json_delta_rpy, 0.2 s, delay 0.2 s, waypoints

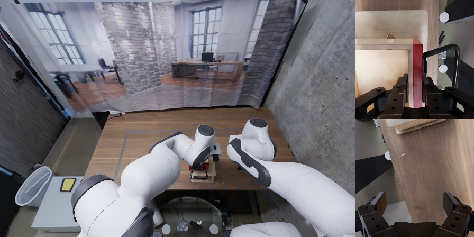R 361 -273 237, -4 -1 -100, 95 -30 -3, 73. L 363 -55 213, 2 1 -100, -100 4 -2, 15. Camera -57 46 1089, 66 2 -75, -1 -100 -3

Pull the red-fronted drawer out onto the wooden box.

{"right": {"position": {"x": -19.9, "y": -32.6, "z": 23.5}, "rotation": {"roll": 0.7, "pitch": -1.9, "yaw": -1.7}}, "left": {"position": {"x": 1.4, "y": -26.5, "z": -10.8}, "rotation": {"roll": -0.5, "pitch": 0.7, "yaw": 2.0}, "grip": 0.00}}
